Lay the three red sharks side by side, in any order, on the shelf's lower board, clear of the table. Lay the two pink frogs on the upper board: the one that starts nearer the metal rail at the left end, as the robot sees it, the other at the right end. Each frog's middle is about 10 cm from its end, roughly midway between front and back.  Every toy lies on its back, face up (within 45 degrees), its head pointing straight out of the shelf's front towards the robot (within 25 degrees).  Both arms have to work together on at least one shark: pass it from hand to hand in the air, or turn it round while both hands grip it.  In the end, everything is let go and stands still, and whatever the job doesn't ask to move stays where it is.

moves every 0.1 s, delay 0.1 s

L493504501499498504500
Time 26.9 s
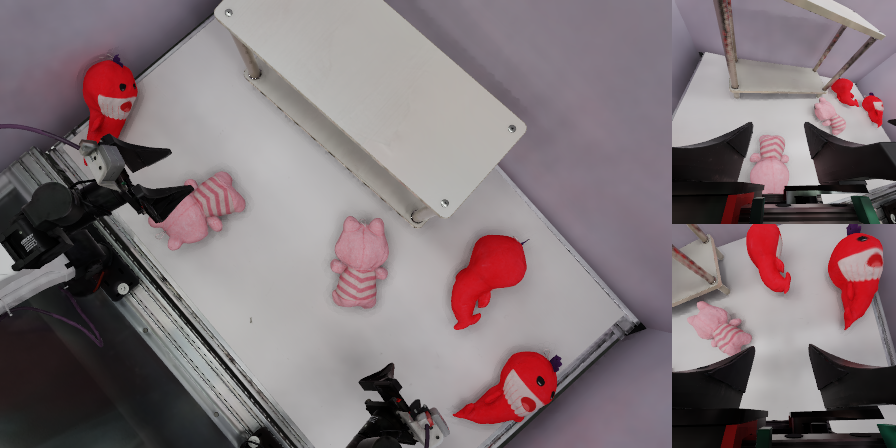C586 R537756197563554556557517419085 L434733295583515554555470422084

L485509503498497508500
L474515504496494515500
L464515506495492519500
L457513507495491522500
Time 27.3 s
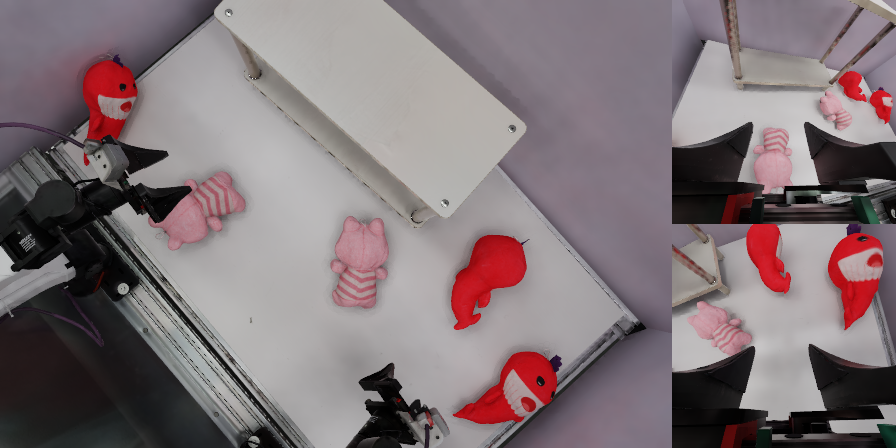C586 R537756197563554556557517419085 L430739296579527555562473426084

L453514506495491524500
L451519504494491526487
L450523502493492527487
L464517500494495521490
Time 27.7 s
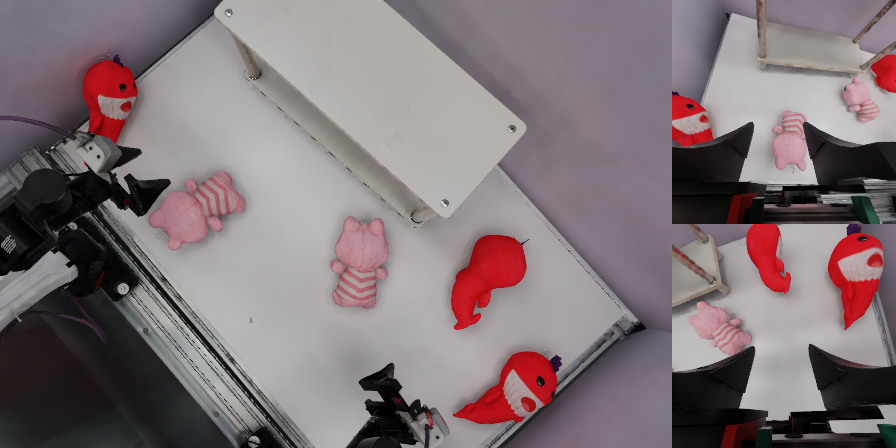C586 R537756197563554556557517419085 L417743298565546561574483434072

L463517501494495521500
L461515501494494521500
L466508503497495517500
L462508503497494519500
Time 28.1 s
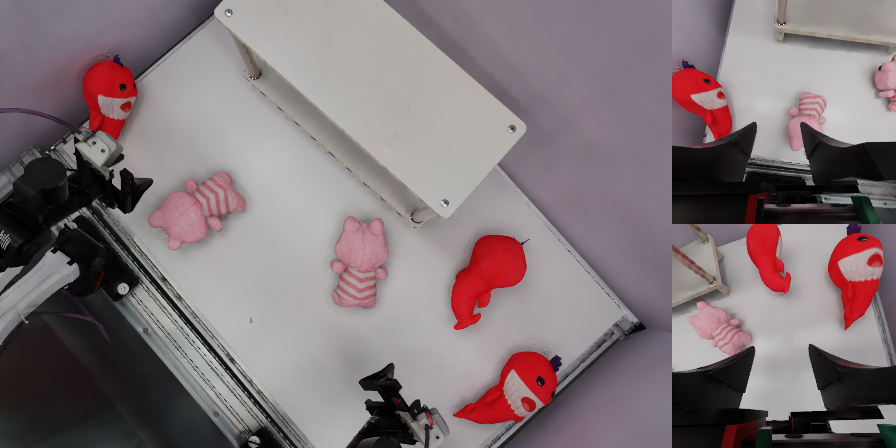C586 R537756197563554556557517419085 L407750299550562560580493440071

L460510502496494520500
L466506503497495517500
L462508504496494519500
L459509504495494520500
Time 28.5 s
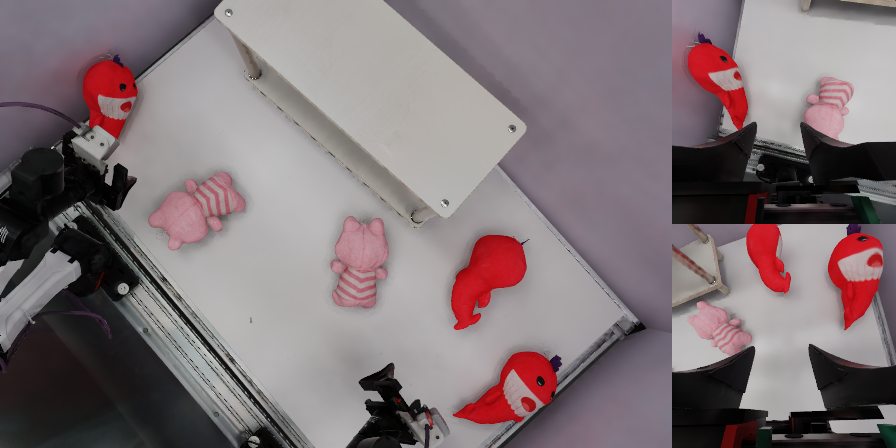C586 R537756197563554556557517419085 L398754299536572558583503444071

L465505504497495517500
L461507504496494518500
L459508504496495519500
L464505504497495517500
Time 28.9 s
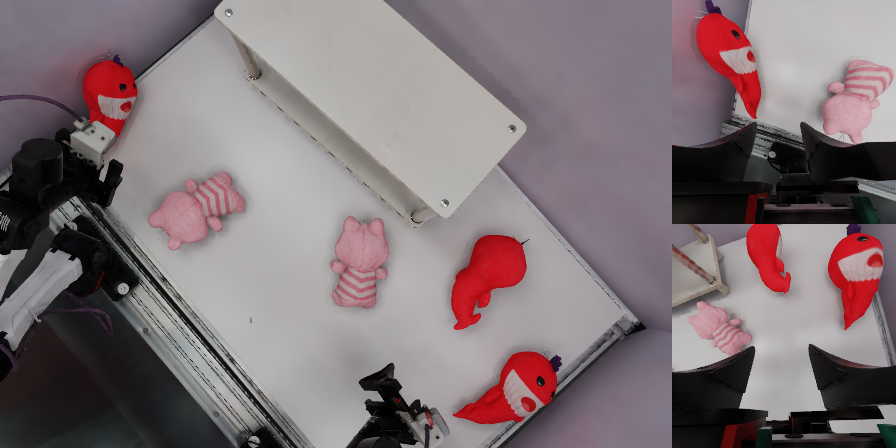C586 R537756197563554556557517419085 L388759301520580556585514449071

L463509505496496517500
L467511505495497517500
L471510504496497514500
L475514505496497512500
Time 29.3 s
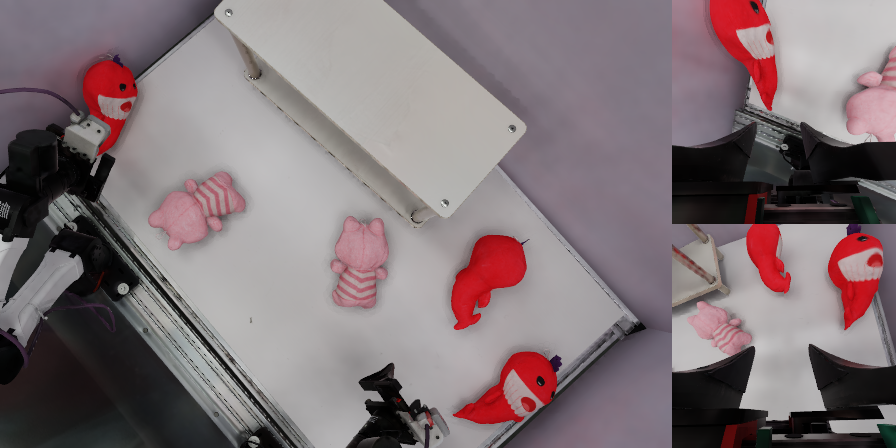C586 R537756197563554556557517419085 L379762302506585553585524452071

L480515506498498509500
L482514508499498508500
L486510508500498506500
L490507509501499504500
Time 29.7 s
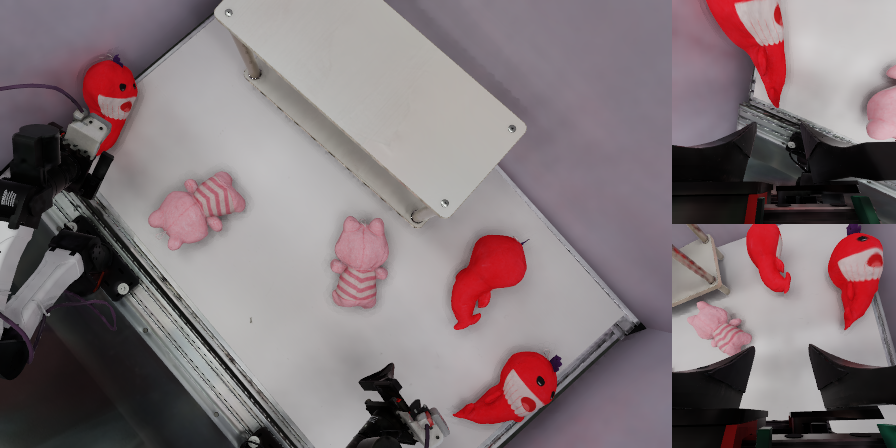C586 R537756197563554556557517419085 L375767303499587549583528452071

L493506509502499503500
L494507508502499502500
L495508508
L495508508
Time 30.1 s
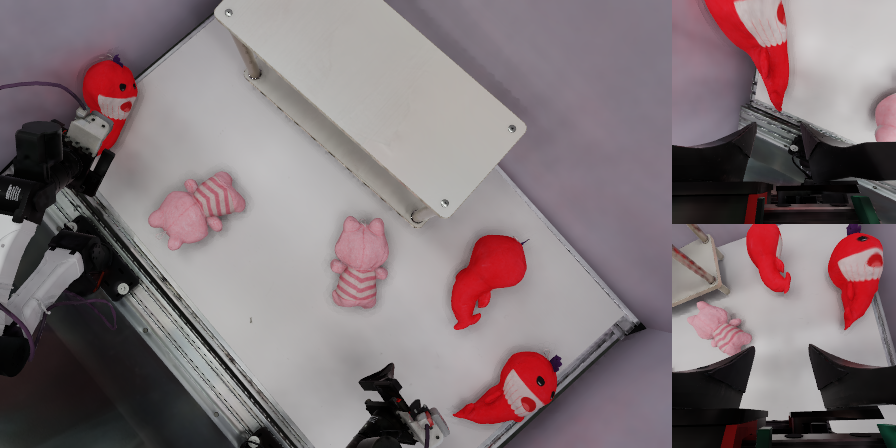C586 R537756197563554556557517419085 L374769305499587549583529452071

L495507508
L496505507
L496502505
L496500503
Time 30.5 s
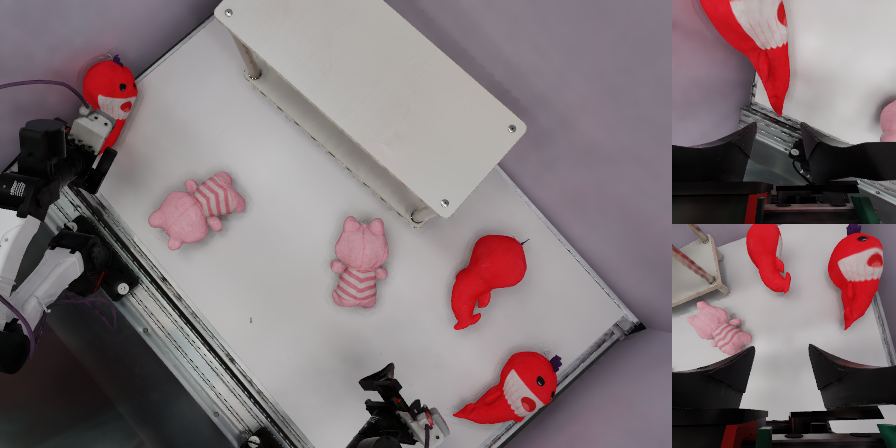C586 R537756197563554556557517419085 L374771306498587549583529452071

L496500502
L496500501
L496500501
L496500501
L495500501
L495500501
L496500500
L496500500
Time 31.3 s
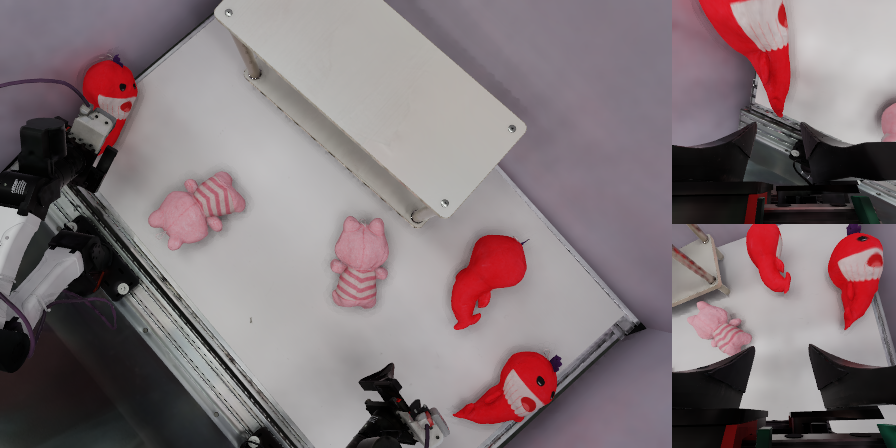C586 R537756197563554556557517419085 L374771307498587549583529452071

L496500500
L496500500
L496500500
L496500500
L496500500
L497500500
hold
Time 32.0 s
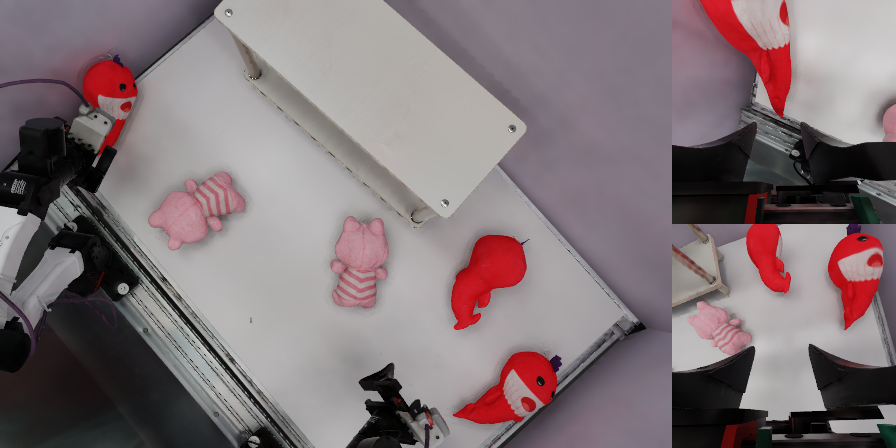C586 R537756197563554556557517419085 L373772307497587549583529453071

hold
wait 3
L498509506
L497518510500502500500
L498528516
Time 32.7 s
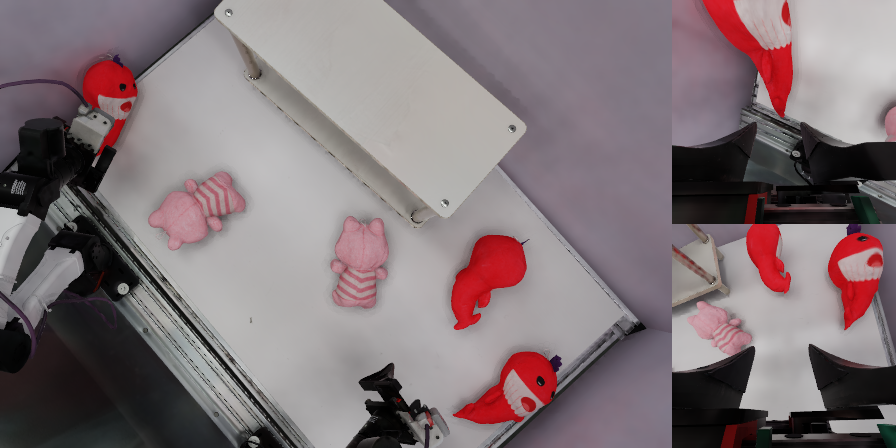C586 R537756197563554556557517419085 L372773307496586550583531453071

L500530520
L503527522501502498500
L505520522503502497500
L505510519505502497500
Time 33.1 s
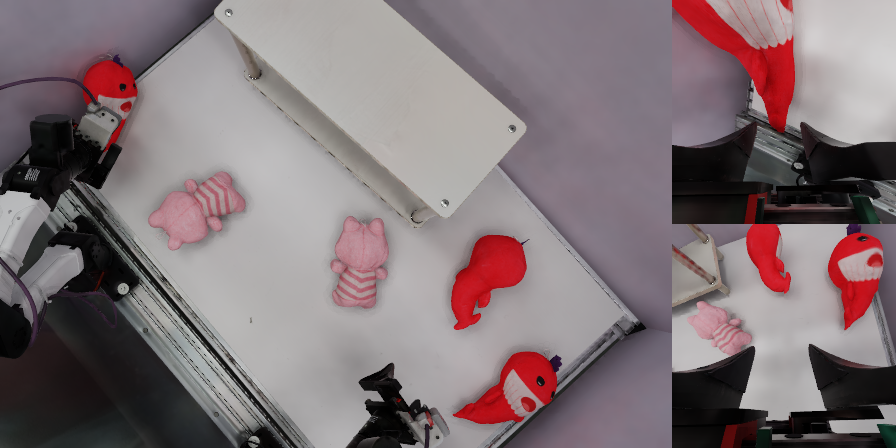C586 R537756197563554556557517419085 L370784310495589546583530452071

L505507517505502497500
L505508514503502498500
L504510511502501498500
L504510509
